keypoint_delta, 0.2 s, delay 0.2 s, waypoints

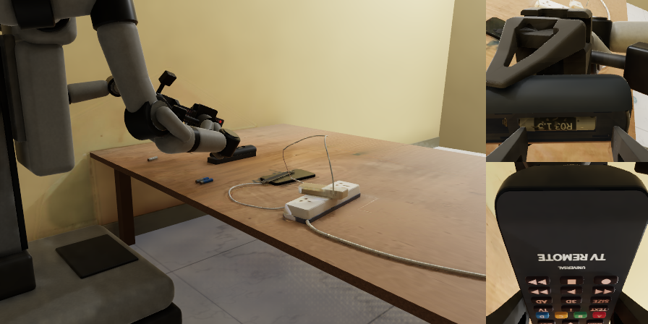R -165 185 1305, -51 -11 86, 38 -92 11, 46. L -211 171 1296, 73 23 -64, -57 -32 -76, 49. Camera 341, 0 25 97, 100 0 0

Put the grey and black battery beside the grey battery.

R497499504513458501478542492 L501500500506505510493496493
